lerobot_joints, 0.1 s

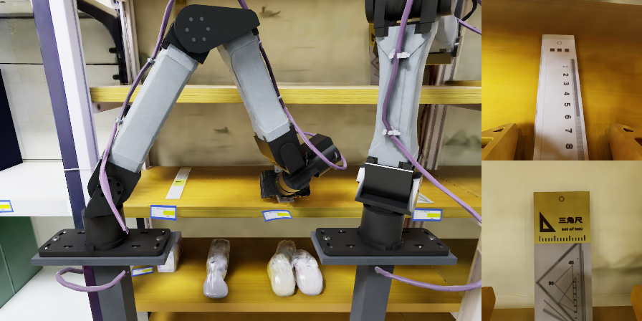R joints -40 78 53 34 -39 6, 383 -415 369, 99 -1 12, -1 -100 -1, 92. L joints -70 122 58 4 -57 -59, 266 -100 14, 87 3 -48, 6 -100 5, 61. Camera -413 2 293, 96 0 -29, 0 -100 0
{"right_j1.pos": -40.0, "right_j2.pos": 78.2, "right_j3.pos": 52.8, "right_j4.pos": 34.0, "right_j5.pos": -39.4, "right_j6.pos": 6.3, "right_grip.pos": 99, "left_j1.pos": -69.9, "left_j2.pos": 122.4, "left_j3.pos": 57.5, "left_j4.pos": 4.1, "left_j5.pos": -56.6, "left_j6.pos": -59.4, "left_grip.pos": 66}

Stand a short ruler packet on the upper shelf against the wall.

{"right_j1.pos": -40.0, "right_j2.pos": 78.2, "right_j3.pos": 52.8, "right_j4.pos": 34.0, "right_j5.pos": -39.4, "right_j6.pos": 6.3, "right_grip.pos": 100, "left_j1.pos": -70.0, "left_j2.pos": 123.5, "left_j3.pos": 57.9, "left_j4.pos": 3.4, "left_j5.pos": -56.5, "left_j6.pos": -61.7, "left_grip.pos": 59}
